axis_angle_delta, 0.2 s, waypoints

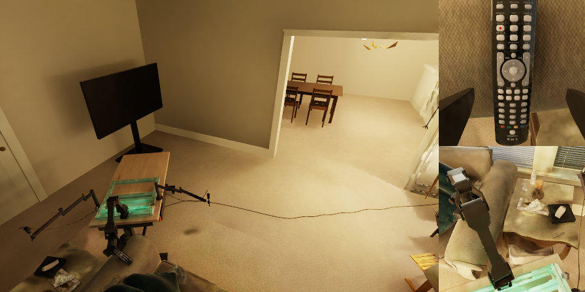R 393 67 306, -1 0 -100, 79 -61 -1, 75. Camera 1518 727 1856, -86 8 -51, 10 100 0

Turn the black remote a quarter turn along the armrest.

position: -0.1 0.2 -2.6; rotation: -0.07 0.19 0.98 0.1; gripper: 6.8
